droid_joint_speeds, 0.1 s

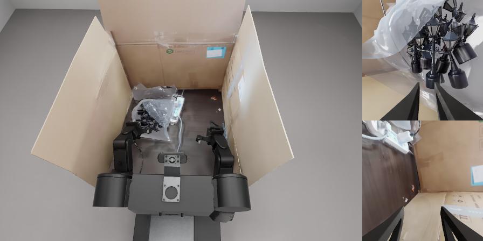R joints 1 2 -6 -131 72 60 -5, 403 -177 186, 92 24 -30, 34 -16 93, 51. L joints 8 -8 8 115 -68 -72 -1, 448 225 108, 79 -16 -59, -61 -11 -79, 21. Camera -139 -39 1207, 49 2 -87, 2 -100 -1

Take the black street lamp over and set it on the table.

[0.00, 0.00, 0.00, 0.00, 0.00, 0.00, 0.00, 0.48, 0.10, 0.06, -0.13, -0.32, -0.10, 0.22, -0.06, 0.78]
